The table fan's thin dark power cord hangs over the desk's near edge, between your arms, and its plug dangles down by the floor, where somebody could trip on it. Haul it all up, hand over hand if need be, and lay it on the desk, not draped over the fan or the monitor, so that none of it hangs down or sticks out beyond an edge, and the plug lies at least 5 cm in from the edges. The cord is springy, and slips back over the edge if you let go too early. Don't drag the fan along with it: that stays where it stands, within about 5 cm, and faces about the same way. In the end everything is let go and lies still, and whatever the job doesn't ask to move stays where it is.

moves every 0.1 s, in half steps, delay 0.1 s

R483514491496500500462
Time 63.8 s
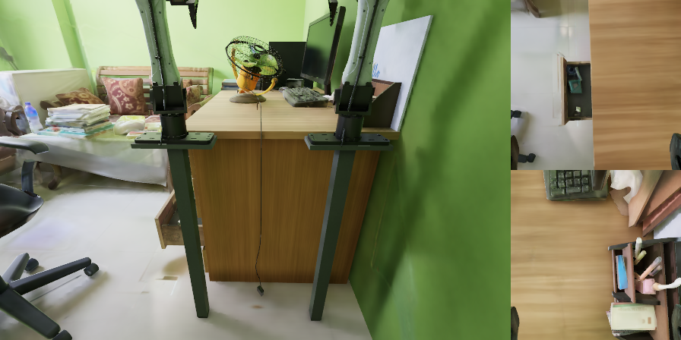C526 R573479466501588547600501497098 L438481470503588547600499495098

R466528483492500501462
R437554463486500499480
R415566449484500499500
R402576440484504497500
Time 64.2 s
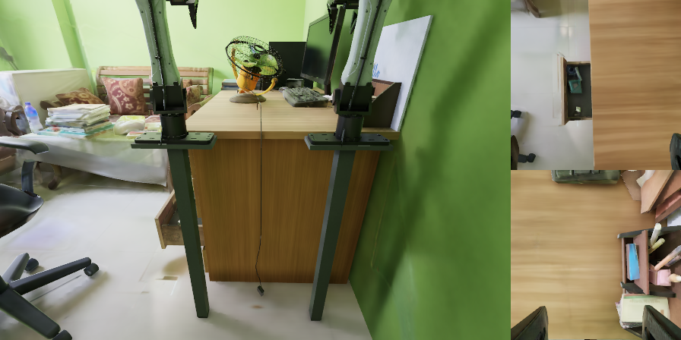C526 R566486463499592539600501501061 L438481470503588547600499495098

R403580442484508497500
R403586446484514497500
R403588448482516498500
R403588448484518499500
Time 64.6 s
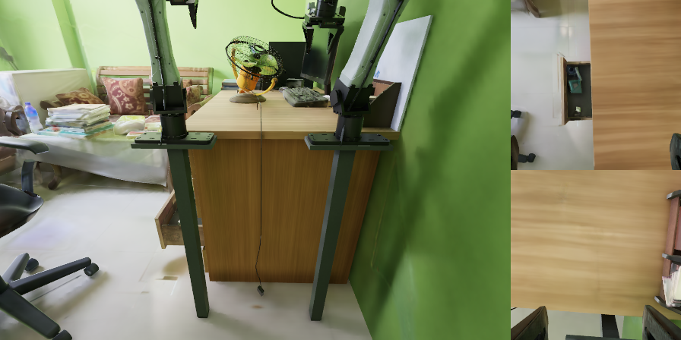C526 R547501451498597526600500508061 L438481470503588547600499495098

R401586451484520499500
R397590451482520500500
R393594451480518500500
R391594449480518500500
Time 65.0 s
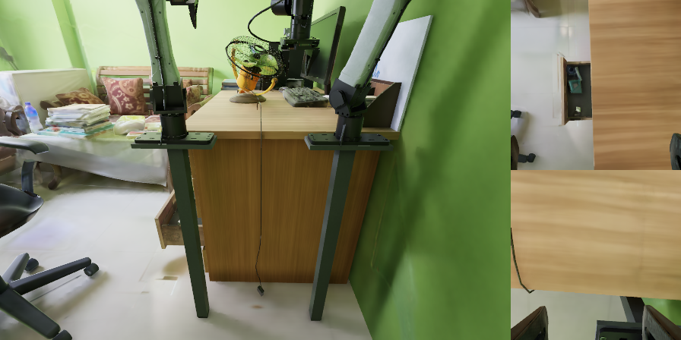C526 R527518440502599511600497508061 L438481470503588547600499495098

R387594448480516504500
R397596453484516505500
R412600460486514505500
R437594473493514507500
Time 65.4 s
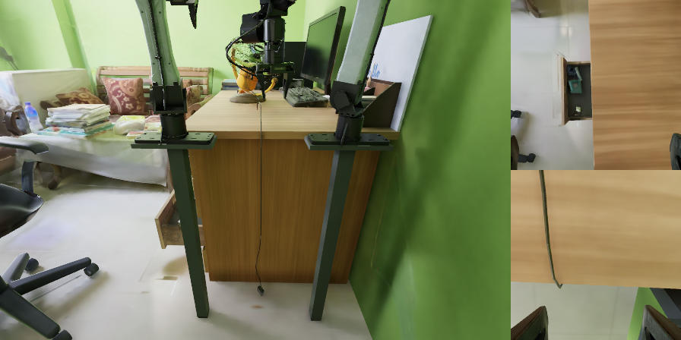C526 R511534432504600501600496506061 L438481470503588547600499495098

R452584484497512506500
R467560493501510506500
R474540496503506506500
R484522497502504504500
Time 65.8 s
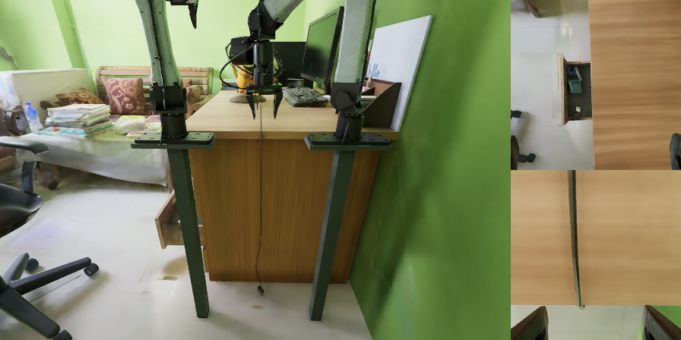C526 R506545430502600499600498502061 L438481470503588547600499495098

R494512497
R500508496
R505506493
R507506493
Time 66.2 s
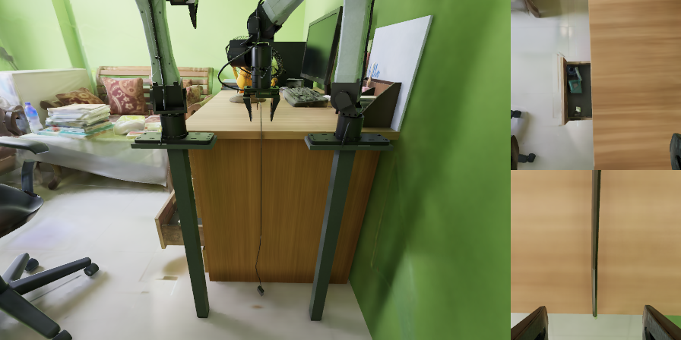C526 R504546430500600500600500501061 L438481470503588547600499495098

R507506493
R506504495
R504502496
hold
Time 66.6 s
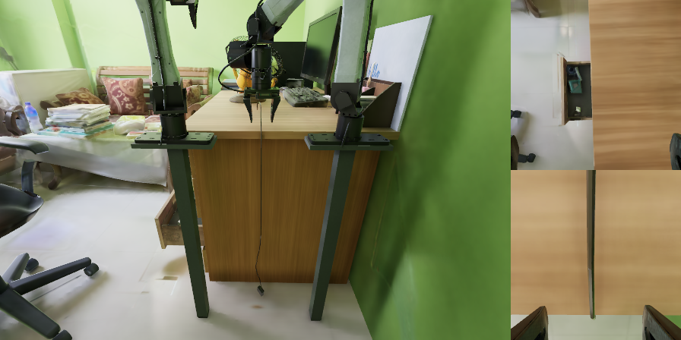C526 R505547430501600500600499501061 L438481470503588547600499495098

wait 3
R500506498500500500495
R500512496500500500495
R497516494
R496512498
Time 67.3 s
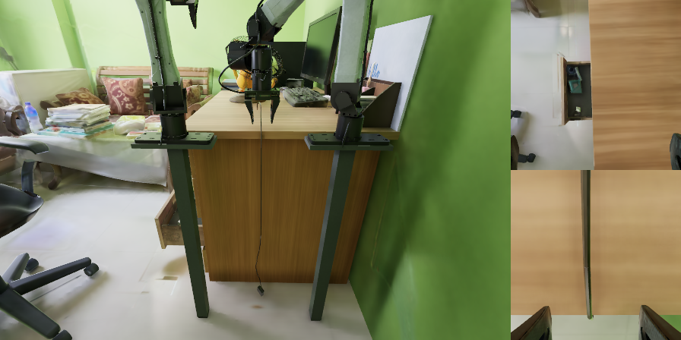C526 R505548429502600499600498501056 L438481470503588547600499495098

R494512501500500502492
R492514503502500504492
R494512503
R494512503500500502490
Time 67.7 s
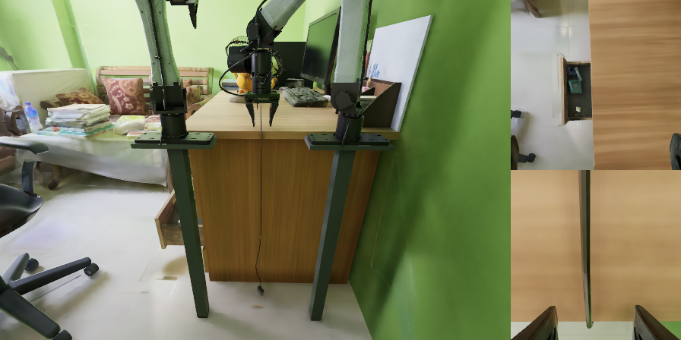C526 R505550428502600499600498501049 L438481470503588547600499495098

R492508503500500502490
R492506503500500502484
R494502503500500502489
R494500503500500502494
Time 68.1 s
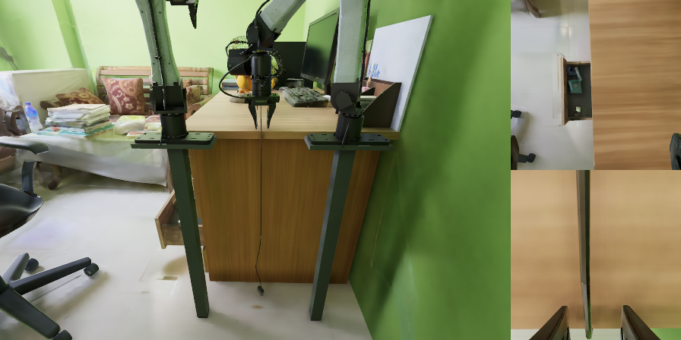C526 R505551428502600499600498501032 L438481470503588547600499495098

R496500502
R496500502
R496500502
R496500502500500502472
R496500502502500502472
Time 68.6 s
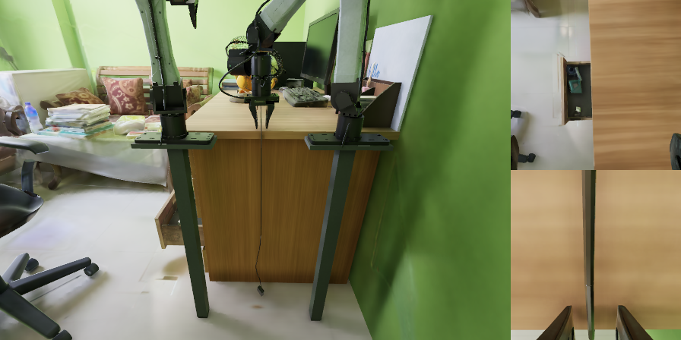C526 R505552428501600499600499501011 L438481470503588547600499495098

R498500502502500502490
hold
hold
hold
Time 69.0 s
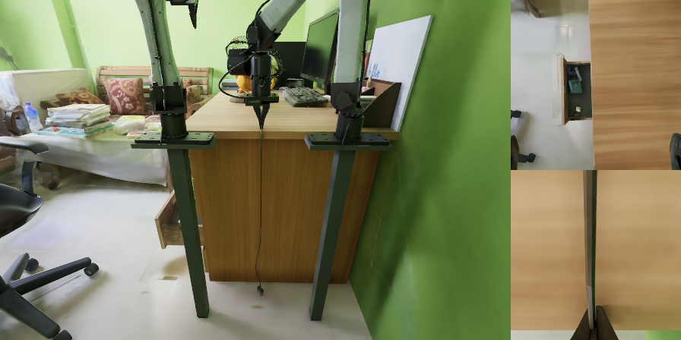C526 R504552429501600499600499501002 L438481470503588547600499495098

hold
hold
hold
hold
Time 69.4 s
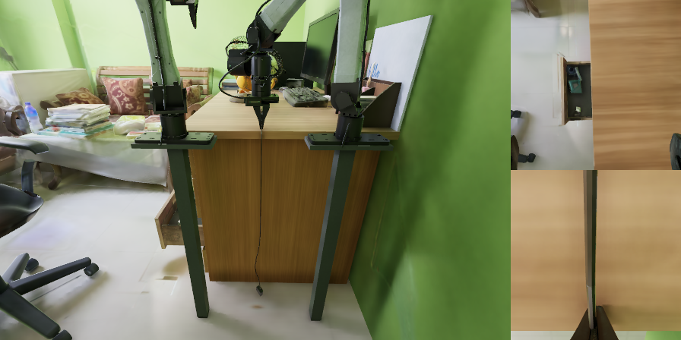C526 R504552429501600499600499501002 L438481470503588547600499495098

hold
R509478507 L515510489502502498460
R515458513 L530520477502504496460
R525420530 L560538455505508492476
R534388545 L581542441509510489500
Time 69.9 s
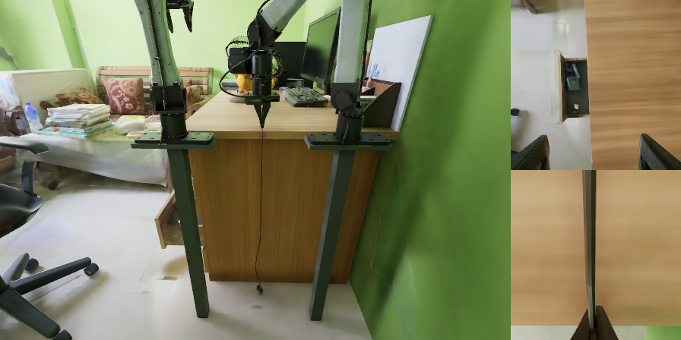C526 R506549429501600499600499501002 L441485467505589545600498492058

R536366567508494501500 L596550429513510485500
R543362573514488501500 L600550431515508483500
R549370578522484496500 L601556435515506483500
R550374584526480496500 L599556439514504481500
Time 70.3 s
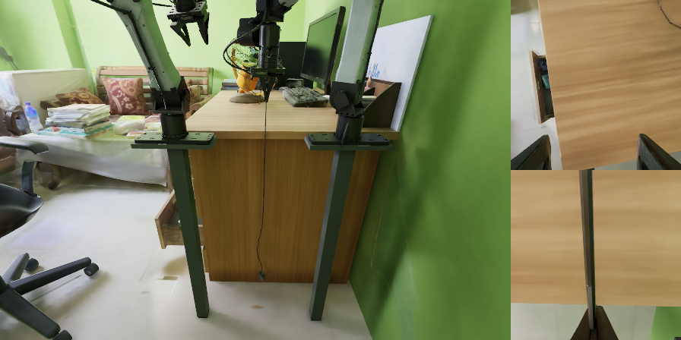C526 R509531440496600506600504500002 L457494454515587546598493480056

R548374592530478495500 L597556441514500481500
R545372598532478497500 L593556444514496479500
R543370599534478497500 L594554446514492479500
R541372599534476499500 L592554450512486477500
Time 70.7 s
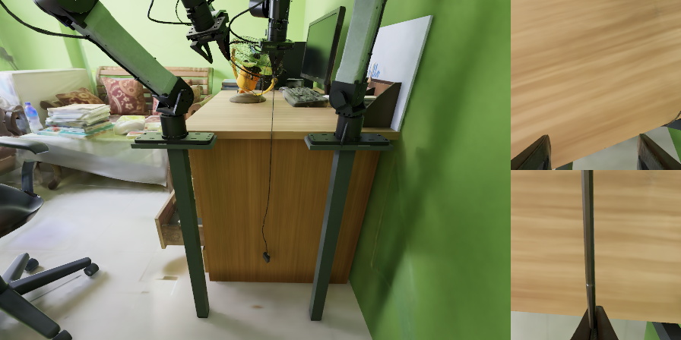C526 R515512454495598520600504506002 L475506439529584546593487464056

R541374599534476497500 L592554452512484475500
R539380601534478497500 L594552453514480473500
R535382603532478497500 L598552455513482471500
R533384603532478497500 L604552453513484471500
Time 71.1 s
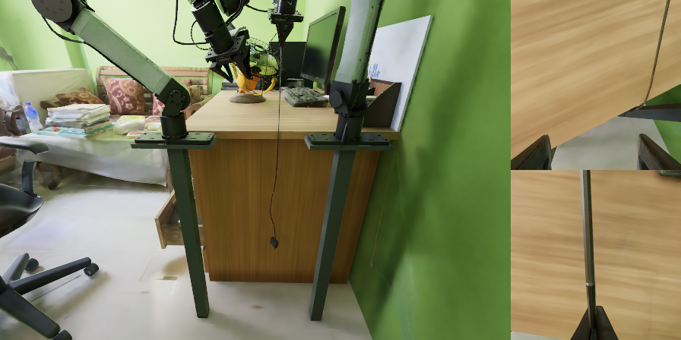C526 R522490472491592539599504515002 L493520424539580545588483455056

R529388600532478499500 L607552458513486467500
R524394590530478499500 L611550458513490465500
R517412575524478500500 L603550489509490467500
R512424563520480500500 L598550513505490471500
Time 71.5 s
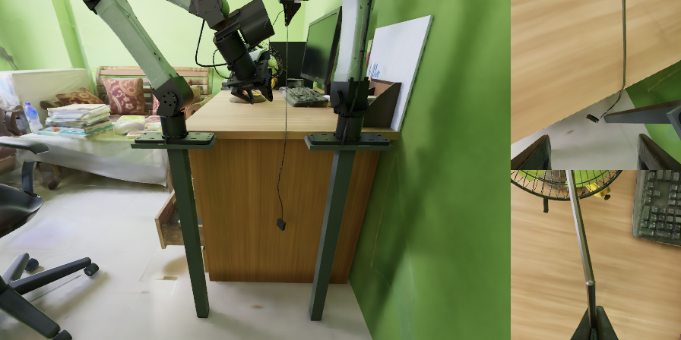C526 R527475485489585551598501520002 L506532416543577548586481453056

R508448543514484501500 L582540537504490476500
R503464530510486501500 L570536546504494480500
R500478518506490501500 L551522536505498484500
R497482514506492503500 L540514525503502488500
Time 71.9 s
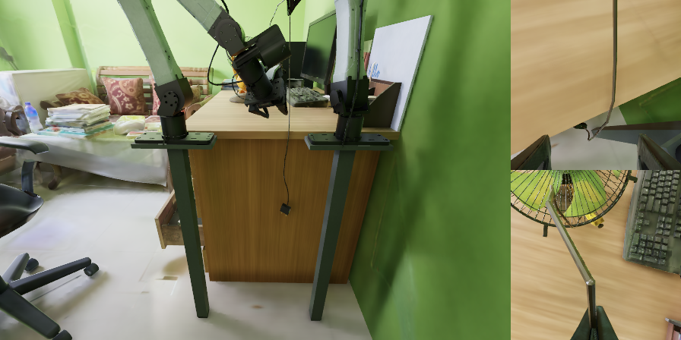C526 R529467491487582555596498526002 L517542421545572552587475458056

R497486512506494503500 L527502512501504492500
R497486512507496505500 L515500507502504496500
R497486514507498505500 L506502503
R497486514507498505500 L500504504
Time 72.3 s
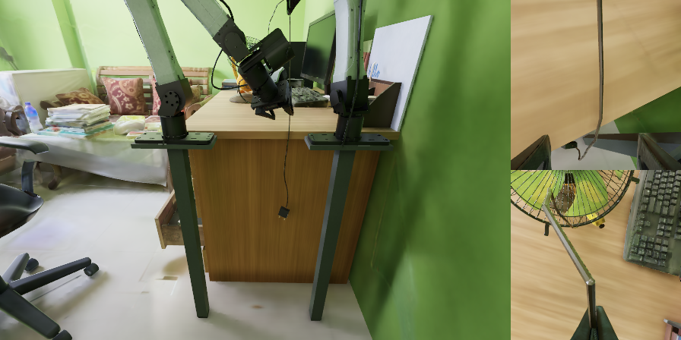C526 R529467491486583555596498527002 L520541422549570552586471457056

R497486512506498503500 L498506504
R497488512506498503500 L496506504
R497492510506498501500 L494506503
R497494508 L496506502
